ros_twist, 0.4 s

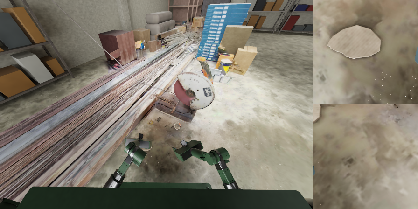R 475 -132 204, 56 33 -77, 50 -87 -1, 86. L 509 127 212, 54 -7 -84, -14 -99 0, 86. Base. Camera 141 -2 939, 72 4 -70, 2 -100 -3

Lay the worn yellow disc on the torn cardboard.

right_twist: {linear: {x: 0.000, y: 0.000, z: 0.000}, angular: {x: 0.00, y: 0.00, z: 0.00}}
right_gripper: {position: 0.086}
left_twist: {linear: {x: 0.000, y: 0.000, z: 0.000}, angular: {x: 0.00, y: 0.00, z: 0.00}}
left_gripper: {position: 0.086}
cmd_vel: {linear: {x: 0.051, y: -0.007}, angular: {z: 0.000}}
